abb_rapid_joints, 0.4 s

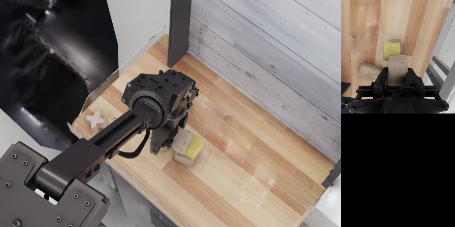R joints 10 0 36 2 54 -93, 244 47 78, 0 0 -100, -98 -20 0, 28. Camera 9 -165 877, 30 27 -92, 67 -74 0
MoveAbsJ [9.6,0.3,36.2,1.6,53.6,-93.1], vmax, fine, tool0;
g_MoveTo 28.4;

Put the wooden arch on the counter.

MoveAbsJ [3.6,2.4,26.8,1.6,60.5,-98.9], vmax, fine, tool0;
g_MoveTo 0.0;
